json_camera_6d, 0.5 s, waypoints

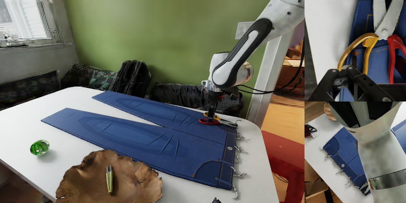R 325 91 802, 3 90 43, -49 39 -78, 65. Camera 452, -3 -90 -43
{"arm": {"position": [0.325, 0.091, 0.802], "rotation": [0.870, 0.186, -0.457, -0.492, 0.386, -0.780], "gripper": 0.065}}

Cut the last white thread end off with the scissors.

{"arm": {"position": [0.315, 0.086, 0.808], "rotation": [0.866, 0.186, -0.464, -0.499, 0.384, -0.777], "gripper": 0.065}}
